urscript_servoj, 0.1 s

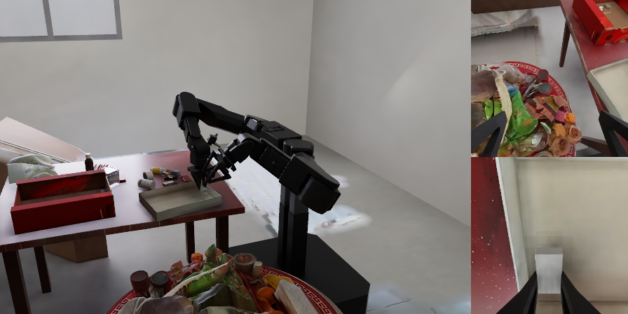R joints -110 22 114 -113 -95 15 67, 442 -42 61, 0 1 -100, 98 19 0, 23. L joints 94 -72 -66 132 85 50 -69, 511 290 256, 78 -14 -61, -17 -98 0, 99. Torso joints 204. Base. Camera 901 1557 803, -34 -88 -34, -93 36 0
servoj([-1.9149, 0.3842, 1.9933, -1.9686, -1.6565, 0.2640, 1.1685]) # right
rq_move(196) # right
servoj([1.6401, -1.2505, -1.1444, 2.3109, 1.4909, 0.8759, -1.2105]) # left
rq_move(2) # left
set_torso([0.204])
set_base([0.000, 0.000, 0.0000])

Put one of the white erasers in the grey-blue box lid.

servoj([-1.8990, 0.3797, 1.9933, -1.9661, -1.6408, 0.2555, 1.1605]) # right
rq_move(255) # right
set_base([0.000, 0.000, -0.0004])
